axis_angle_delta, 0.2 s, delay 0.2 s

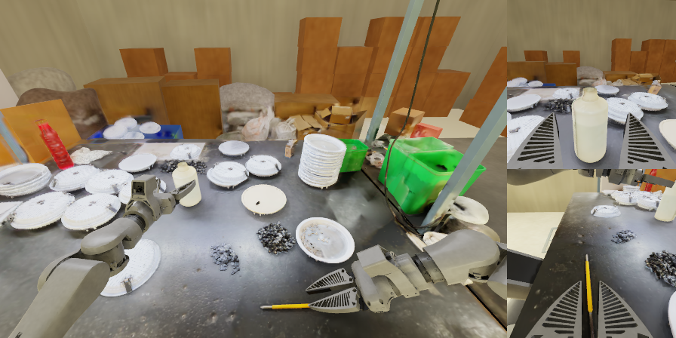R 139 -122 41, 4 82 -57, 100 -5 0, 26. L 473 303 157, 98 -8 -19, -8 -100 0, 119. Base. Camera -119 25 586, 84 0 -54, 0 -100 -1

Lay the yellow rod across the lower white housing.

right position: 0.1 0.0 -0.1; rotation: -0.95 0.26 0.17 0.1; gripper: 2.6
left position: -0.3 0.0 -0.1; rotation: -0.39 0.92 -0.05 0.3; gripper: 12.0
base: 0.0 0.0 0.0
